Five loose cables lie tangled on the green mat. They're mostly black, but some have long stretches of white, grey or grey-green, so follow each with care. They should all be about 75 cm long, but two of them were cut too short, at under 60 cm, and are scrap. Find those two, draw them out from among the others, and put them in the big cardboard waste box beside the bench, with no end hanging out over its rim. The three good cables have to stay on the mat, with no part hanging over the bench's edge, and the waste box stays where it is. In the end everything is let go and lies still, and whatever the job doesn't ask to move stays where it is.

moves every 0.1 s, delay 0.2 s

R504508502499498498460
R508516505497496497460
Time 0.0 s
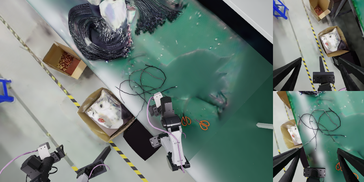C582 R531731263479588542591502542090 L372733191484590541592498540090

R517533510494492493460
R523547515492488490475
R526557519491483489485
R528560521491480489500
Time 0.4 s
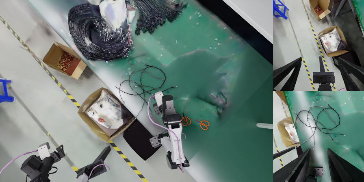C582 R535737265482591538590499544035 L372733191484590541592498540090

R529560522492478489500
R529560523492477489500
R530560523492476489500
R532561523491476489500
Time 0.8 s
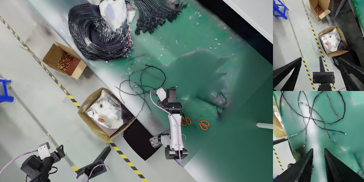C582 R545758270488597522582497557026 L372733191484590541592498540090

R532558520491478490500
R530554517491479491500
R525544513492482493500
R521537510493484494500
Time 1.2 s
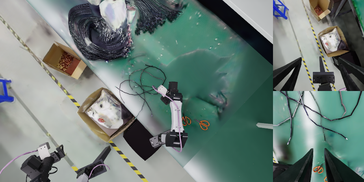C582 R555777277494599509569498572026 L372733191484590541592498540090

R516525508495487496500
R512516507496490497500
R508507505498493498500
R504502502498496498500
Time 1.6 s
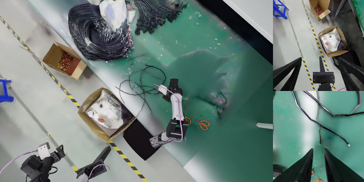C582 R561789280498600501560500580026 L372733191484590541592498540090

R502501499498498499500
R501500498
R500501497
R500501497
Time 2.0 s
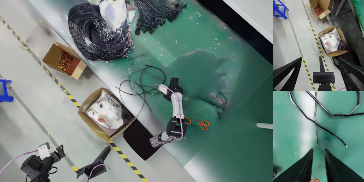C582 R563791282500600501556499583026 L372733191484590541592498540090

R500501497
R500501496
R500500496
R500500497
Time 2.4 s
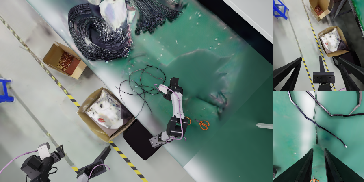C582 R563791282500600501555499583026 L372733191484590541592498540090

hold
hold
hold
hold
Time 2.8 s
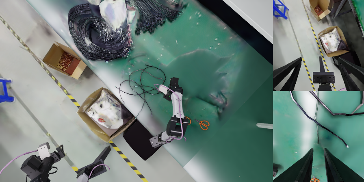C582 R563791281500600499555501584026 L372733191484590541592498540090

R499512500500503500500
R499522499500506500500
R499529498501509500500
R498526497500508500500
R499521500501507500500
R499517503502505500500
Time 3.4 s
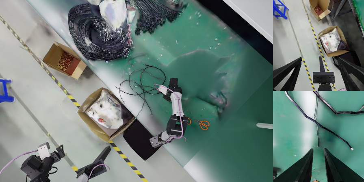C582 R563796280500600498558502582026 L372733191484590541592498540090

R499517502502503500500
R499516499
R499515499
R499514499
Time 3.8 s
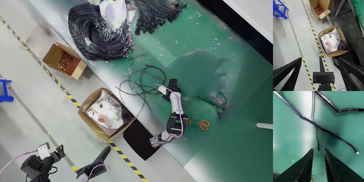C582 R563801281500600498560501580026 L372733191484590541592498540090

R499514499
R499514498
R499511498
R499508498
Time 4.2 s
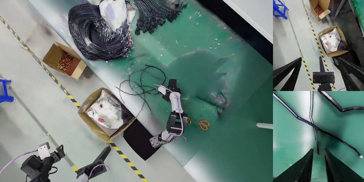C582 R563804281500600499560501580026 L372733191484590541592498540090

R498505498
R498505497
R498504497
R499504496
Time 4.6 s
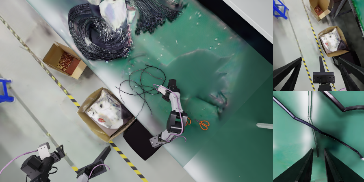C582 R563805281500600500560500580026 L372733191484590541592498540090

R499504496
R499504495
R499504495
R499504496
R499504496
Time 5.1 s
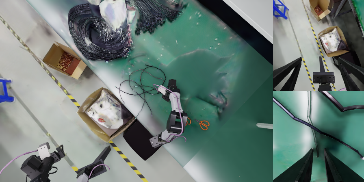C582 R563805281500600500561500579026 L372733191484590541592498540090

R498504496
R498504496
R499504496499501500474
R499504495499501500474
R500504497499500500491
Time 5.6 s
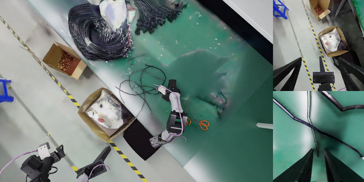C582 R563805281500600500561500579018 L372733191484590541592498540090

R500504497
R500504496
R499504497
R499504497
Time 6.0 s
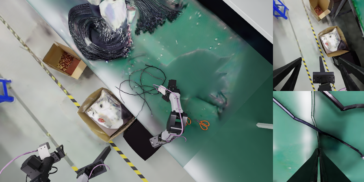C582 R563805281500600500562499579003 L372733191484590541592498540090

R500504497
R500504497
R500504497
R500504497
R500504497
R500504496
R499504497
R499504497
R500504497
R500504496
R500504496
R500504497
R505501493
R510498489
R521491482
R531484475
R540474469499499497497
R540463469501497496497
R535451475505495495497
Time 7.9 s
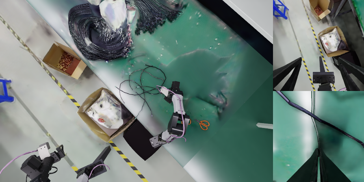C582 R569805276499600500564501577003 L372733191484590541592498540090

R533446480508494494497
R530445479508494493497
R527446478507495493497
R523444478507495493497
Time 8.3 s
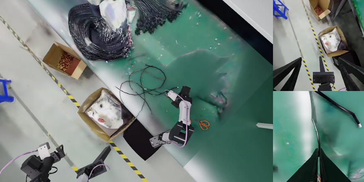C582 R581793268503600504565495576003 L372733191484590541592498540090

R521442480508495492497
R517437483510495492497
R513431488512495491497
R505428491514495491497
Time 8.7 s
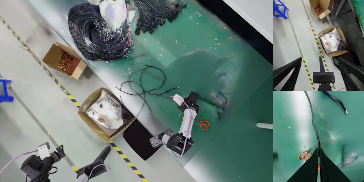C582 R588782261508599510565487575003 L372733191484590541592498540090

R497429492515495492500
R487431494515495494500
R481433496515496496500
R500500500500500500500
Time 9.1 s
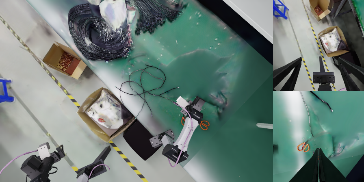C582 R591764258516596521562473574000 L372733191484590541592498540090

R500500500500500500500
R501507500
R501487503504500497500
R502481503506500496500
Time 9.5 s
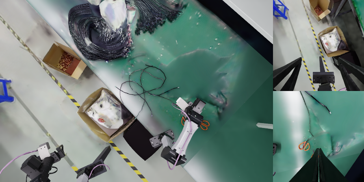C582 R589760256516596524561472574000 L372733191484590541592498540090

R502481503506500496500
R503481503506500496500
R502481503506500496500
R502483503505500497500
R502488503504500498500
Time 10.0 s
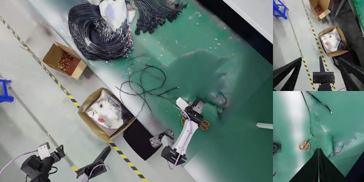C582 R589759256516596524561471574000 L372733191484590541592498540090

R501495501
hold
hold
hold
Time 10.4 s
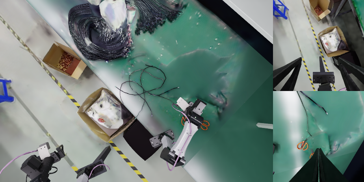C582 R590755257519594528560467572000 L372733191484590541592498540090

R496508503498500501526
R493516506496501503526
R487534512492503506517
R482552518487505509500
R479562520485506510500
R480562520486507509500
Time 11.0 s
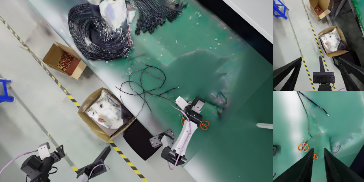C582 R587759259516596525562471573025 L372733191484590541592498540090

R484551517489508507500
R486544514491507505500
R489534509493506504500
R491527506494504503500
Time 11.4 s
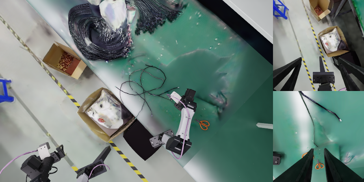C582 R581776266507599510567488574025 L372733191484590541592498540090

R494519502495503502500
R496514499496502502500
R497510498497501501500
R497509498497500501500
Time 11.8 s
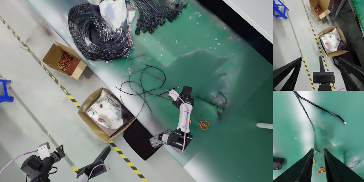C582 R579782269505600506569492571025 L372733191484590541592498540090

R497509497497500501500
R497509497497500501500
R497508497497500501500
R498506497
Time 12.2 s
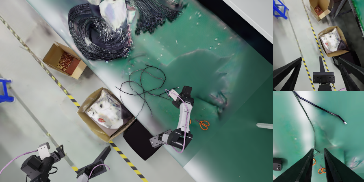C582 R579782269505600506570492571025 L372733191484590541592498540090

R498504497
R499502497
R500501498
hold
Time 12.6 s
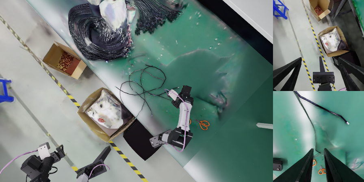C582 R578784269504600504570494571025 L372733191484590541592498540090

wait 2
R499515498499499501500
R498530497497499502500
R498529497497499502500
R498528500498499502500
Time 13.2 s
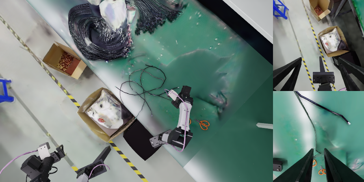C582 R578785268504600504570494571025 L372733191484590541592498540090

R499522504
R499522503501498502500
R499518502
R499515504
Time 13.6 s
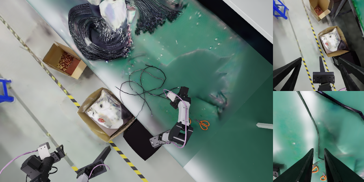C582 R577796266502600498570500571025 L372733191484590541592498540090

R499512505502499501500
R499512504
R499511503
R499510503
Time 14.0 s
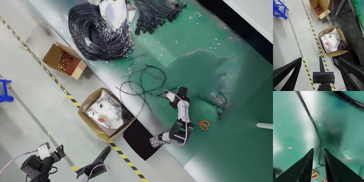C582 R577801266502600498570500571025 L372733191484590541592498540090

R499509503
R499509503
R499508502
R498505502
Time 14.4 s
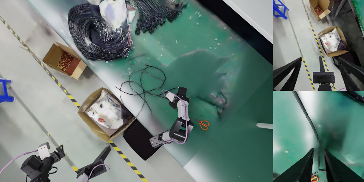C582 R577805266502600498570500571025 L372733191484590541592498540090

R498504501
R498504501
R498504501
R498504501
R498504501
R498504501
R498504501
R498504501
R498504501
R498504501
R498504501
R498504501
R498504501501499502475
R498504501501499502475
R498505500501499502491
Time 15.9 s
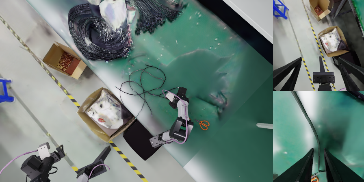C582 R577805266502600498570500571017 L372733191484590541592498540090

R498504499
R498504499
R498504499
R498504499
R497504499
R497504499
R498504499
R498504499
R498504499
R497504499
R497504499
R497504499
R498504499
R498504499
R498504499
R498504499
R501500496
R504495493
R508482488501499501497
R514470482502499500497
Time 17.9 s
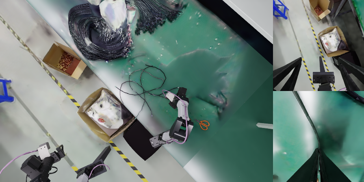C582 R577805266501600499570500572004 L372733191484590541592498540090

R516455479504499498497
R513443481506498496497
R505439483508497496497
R499439483508497496497
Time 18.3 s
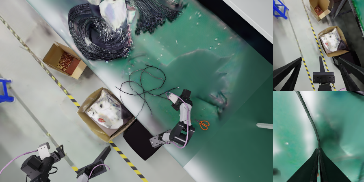C582 R581798263501600503571497570004 L372733191484590541592498540090

R495439486509498496497
R493438489510499495497
R492436492512499495497
R490436494513500495497
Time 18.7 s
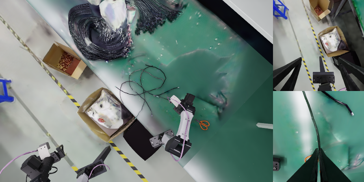C582 R581782259506599512569487571004 L372733191484590541592498540090

R488442494512500496497
R487448495511500496497
R490459495508501497497
R492467495507501498497
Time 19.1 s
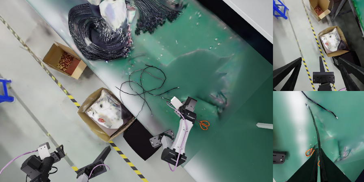C582 R579765257511597524567475570004 L372733191484590541592498540090

R496476497505502498497
R498481498504502499497
R500483499504502498497
R501484500504502498497
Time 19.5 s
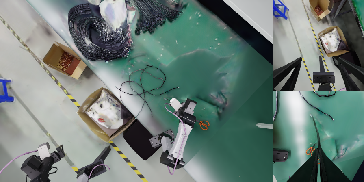C582 R577759256511596527567472569004 L372733191484590541592498540090

R501485500504501498497
R501485501505501498497
R501486501504501498497
R501491500503501499497
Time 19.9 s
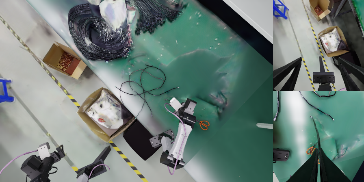C582 R576758256512596527567472569004 L372733191484590541592498540090

R501496500
hold
hold
hold
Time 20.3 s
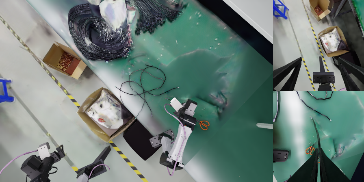C582 R577755256513594530567469567004 L372733191484590541592498540090

hold
hold
hold
hold
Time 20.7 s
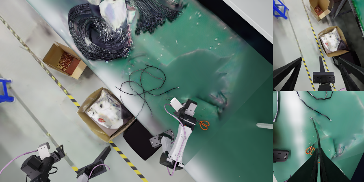C582 R577755256513594530567469567004 L372733191484590541592498540090

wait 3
R489499500500500501497
R479497501501499503497
R457492501502499507497
R441488500503499510497
R426484500503500513497
R421482500504502515497
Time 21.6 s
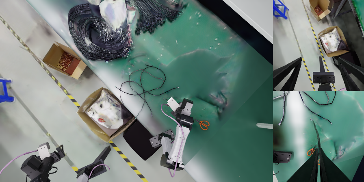C582 R568754257509594532566470569004 L372733191484590541592498540090

R419483499503504516497
R419485498502505517497
R420488497500506516497
R420491497499507514497
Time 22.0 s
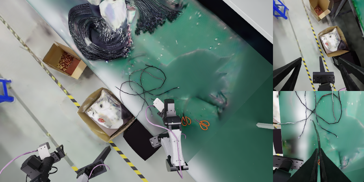C582 R541749257495593535564476573004 L372733191484590541592498540090

R420497497497508512497
R420500498496508511497
R420501498497509510497
R418501498497508510497
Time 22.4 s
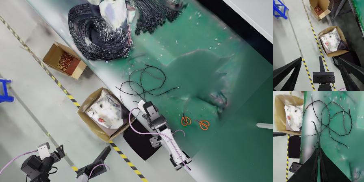C582 R514747253482593531564487576004 L372733191484590541592498540090

R417502497497507510497
R416502498497507510497
R415503497496506510497
R414503496496505510497
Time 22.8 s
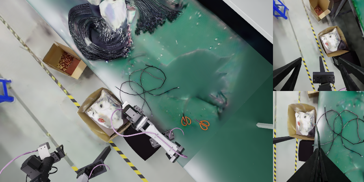C582 R488749250476594525565496576004 L372733191484590541592498540090

R414504494496504509497
R413504492495503510497
R415514491495502510497
R418525490494501509497
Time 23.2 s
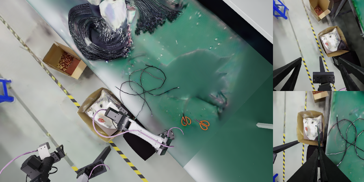C582 R461751248470593522566504575004 L372733191484590541592498540090

R433546491495501508497
R444561493496501508497
R464574496498501507497
R474581500500501507497
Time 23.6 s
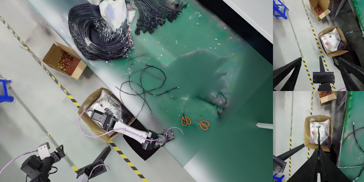C582 R438760244465592517566512574004 L372733191484590541592498540090

R480585503501500507497
R480584504502500509497
R479582504503499510497
R480580504503499510497
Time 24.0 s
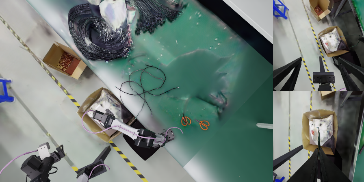C582 R436784243466593515567513573004 L372733191484590541592498540090

R480580504503499510497
R481580504503499510497
R483581503503499510497
R486582502503499509497
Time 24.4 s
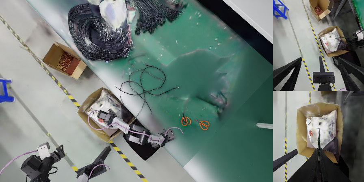C582 R435815243464592515567514573004 L372733191484590541592498540090

R487582502503499509497
R488581502503499509497
R487578502503500509497
R484574504504500510497
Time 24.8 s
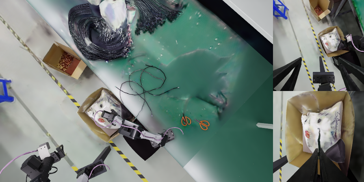C582 R435843243462591516567515573004 L372733191484590541592498540090

R484567503503499509497
R489565501503499507497
R492556500502499506497
R493549499502499506497
